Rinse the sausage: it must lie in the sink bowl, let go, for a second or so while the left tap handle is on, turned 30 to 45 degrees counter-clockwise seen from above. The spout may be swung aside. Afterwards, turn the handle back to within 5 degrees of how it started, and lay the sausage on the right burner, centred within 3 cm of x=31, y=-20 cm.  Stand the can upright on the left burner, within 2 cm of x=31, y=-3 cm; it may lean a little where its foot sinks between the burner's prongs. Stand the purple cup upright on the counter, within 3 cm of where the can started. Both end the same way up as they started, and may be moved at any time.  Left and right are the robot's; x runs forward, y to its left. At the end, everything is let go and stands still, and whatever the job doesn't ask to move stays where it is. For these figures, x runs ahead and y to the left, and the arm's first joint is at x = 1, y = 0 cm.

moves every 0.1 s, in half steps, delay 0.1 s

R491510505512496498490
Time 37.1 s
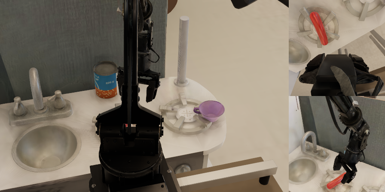C539 R493663443492593463407507536056

R483518514529488497490
R478522514533486496494
R474520512530484495500
R475518514532484494500
R479518513532484494500
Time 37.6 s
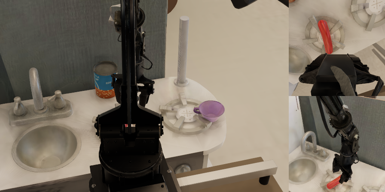C539 R489669446496599484405502533047

R481518511532482494500
R485516513533482493500
R487518509520488496500
R487518506504492499500
R491518508
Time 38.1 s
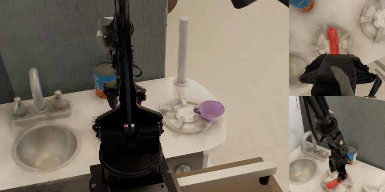C539 R486674448501600507403499525047

R492514506
R495510510504496499500
R496510511504496499500
R496512511504494499500
R498514510504494499500
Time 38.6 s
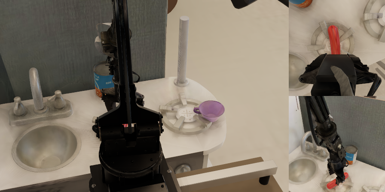C539 R484678448501600506403500525047

R499508508
R499502508
R499498511
R499498511
R499498508
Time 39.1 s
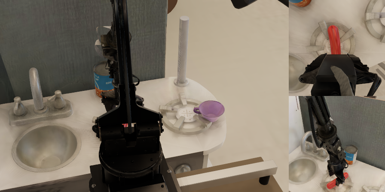C539 R484680448501600506403499525047

R499498508
R499496508
R499498508
R499498508
R499496508
R498496510
R498496510
R499498508
R499498508
R499496508
R499496508
R498496510
R499498508
R501496510
R499498508
R499498508
R499496508
R498496510
R499498508
R499498508
R499498508
R502514512
R505528515503494497500
R505532512502494499500
R503526510
R503520510
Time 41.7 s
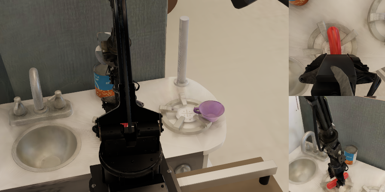C539 R484685449502600506403500524047

R501518510
R499510508502496499470
R499502511504496499470
R499500508503496500482
R500500506502496499492
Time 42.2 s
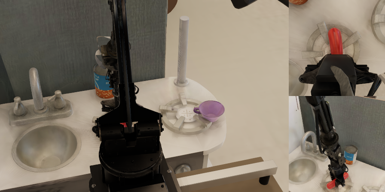C539 R484687449502600507403500522025

R501500504502496499493
R501502507503498500493
R500476506
R501450504
R501442507
R499440511
R501464507
R501484507
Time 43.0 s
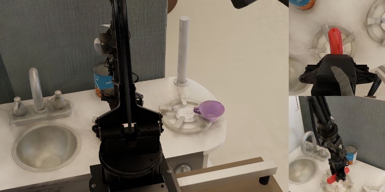C539 R484679450502600507403500523024

R501494504
R501494504
R503496503
R501494504
R501494504
R501494504
R501496504
R501494504
R501494504
R501494504
R501494504
R501494504
R501496504
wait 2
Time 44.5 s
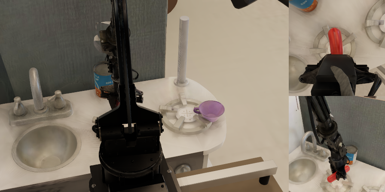C539 R484677450501600508402500522024

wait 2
R477500488
R452502475
R439502465
R427502467502492499490
R426502466502492499490
R448502476500492500490
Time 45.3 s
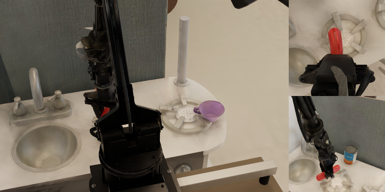C539 R474678444502600507403500526024

R449504478500490500490
R438506474503494500490
R451506479503492500490
R454510476499474498490
R452510478500462500490
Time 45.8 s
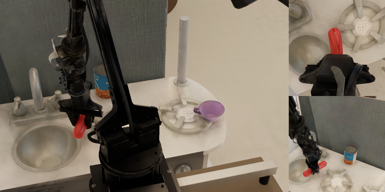C539 R461678439502600508402500520024

R448512482501458502490
R448516479500458500490
R449518483499458498490
R450518488500460500490
R456522488500460500490
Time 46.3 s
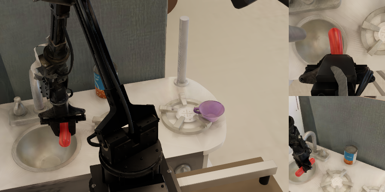C539 R451680435500600508401501484024

R463524487500460500490
R465534496500472500490
R467544499500484500490
R479552503500492500490
R490552503
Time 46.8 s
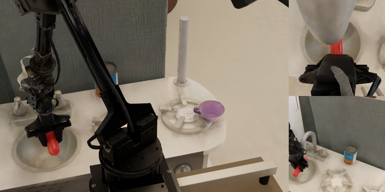C539 R443688434498600507408501461024

R495544504
R497532505
R497526505
R497524503
R498522501
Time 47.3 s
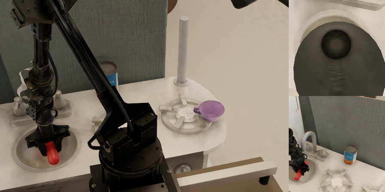C539 R442696435498600507408501461024

R497516503
R497516503
R495516504
R497518503
R497516503
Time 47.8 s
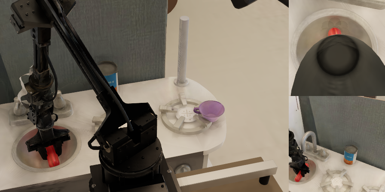C539 R441699435498600507408501461024

R497510503501498502523
R496506501501498502523
R497504500501498502515
R497504500
R499504498
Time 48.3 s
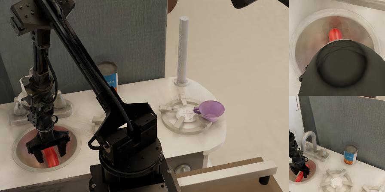C539 R441700436498600507409501459045

R500504500
R498504501
R499504498
R499504498
R499504498
R499504498
R499504498
R499504498
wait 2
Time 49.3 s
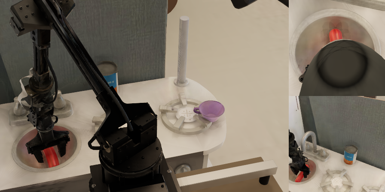C539 R441701436497600507409500459045

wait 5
R500478494
R501452489
R498438486499492498511
R494432484499482498511
R490434479499472498506
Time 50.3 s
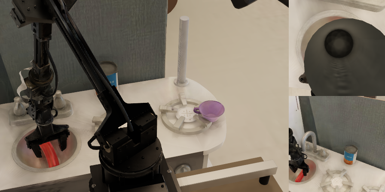C539 R441693435497600507410500457053

R486436478500464497500
R485438479500462497500
R483438480499460498500
R481442484500462500500
R482446489499464498500
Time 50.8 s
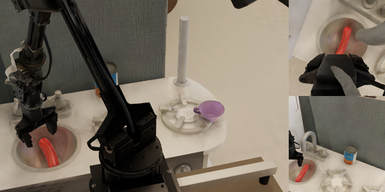C539 R438679430497600505428501430055

R479448494497464497500
R474448504499466498500
R462448520499464498500
R456450532497464497500
R455460546499464498500
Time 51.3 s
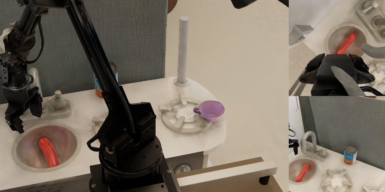C539 R431665432500600500458500409055

R459472553497464497500
R477488535497480497500
R486502539499484498500
R484504555499476498500
R487504559500480497500
